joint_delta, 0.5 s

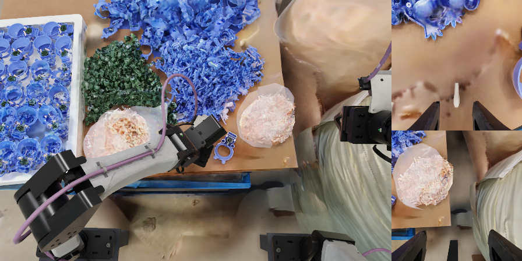R joints -6 71 81 -72 -3 -6, 275 -327 277, 47 1 -88, 2 -100 0, 55. L joints -52 113 71 -33 -8 -28, 269 1 36, 28 -12 -95, -39 -92 0, 27. Camera 68 -5 807, 31 1 -95, 3 -100 0

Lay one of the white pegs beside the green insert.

L500529492528505505499
